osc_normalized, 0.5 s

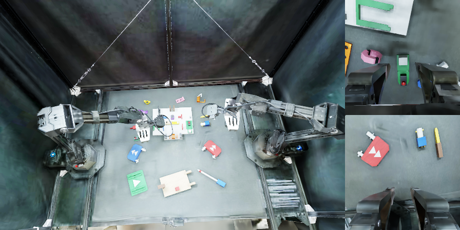R 97 -264 152, 0 0 -100, 99 -12 -1, 26. L 108 161 37, -1 0 -100, -98 -18 1, 39. Camera -269 8 1036, 44 -1 -90, -5 -100 -2

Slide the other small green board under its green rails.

[0.000, 0.000, 0.000, 0.000, 0.000, 0.000, 0.21, 0.000, -0.001, -0.069, 0.000, 0.000, 0.000, -0.24]
